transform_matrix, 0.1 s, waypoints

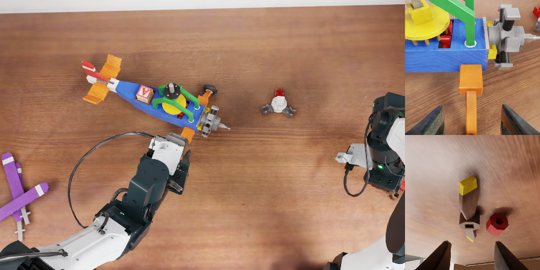R 218 -409 54, -25 -42 -87, 83 -55 3, 36. L 296 75 92, 79 -35 -50, -41 -91 -1, 46. Camera 24 20 904, 36 0 -93, -3 -100 -1
right matrix: 0.491 0.833 -0.254 0.218 0.717 -0.553 -0.424 -0.409 -0.494 0.026 -0.869 0.054; gripper: 0.036
left matrix: 0.457 -0.407 0.791 0.296 -0.210 -0.913 -0.348 0.075 0.864 -0.007 -0.503 0.092; gripper: 0.046

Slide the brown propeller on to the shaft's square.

right matrix: 0.472 0.837 -0.276 0.213 0.724 -0.547 -0.421 -0.413 -0.503 -0.001 -0.864 0.044; gripper: 0.035
left matrix: 0.455 -0.400 0.796 0.297 -0.201 -0.917 -0.346 0.076 0.868 -0.003 -0.497 0.093
